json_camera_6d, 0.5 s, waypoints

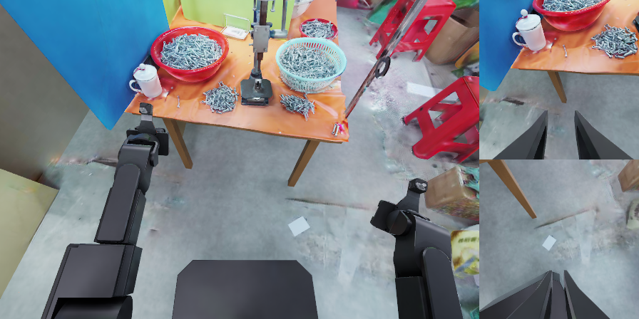R 387 143 573, 24 0 97, 90 38 -22, 12. L -248 -84 635, -11 -47 88, 98 8 16, 28. Base. Camera 674, 0 -50 -87
{"right": {"position": [0.387, 0.143, 0.573], "rotation": [0.372, -0.924, -0.089, 0.898, 0.383, -0.218], "gripper": 0.012}, "left": {"position": [-0.248, -0.084, 0.635], "rotation": [0.143, -0.882, -0.449, 0.984, 0.077, 0.162], "gripper": 0.028}, "base": [0.000, 0.000, 0.000]}

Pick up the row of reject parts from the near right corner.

{"right": {"position": [0.387, 0.143, 0.573], "rotation": [0.372, -0.924, -0.090, 0.898, 0.382, -0.219], "gripper": 0.012}, "left": {"position": [-0.248, -0.084, 0.634], "rotation": [0.142, -0.881, -0.451, 0.984, 0.076, 0.160], "gripper": 0.029}, "base": [0.025, 0.002, 0.000]}
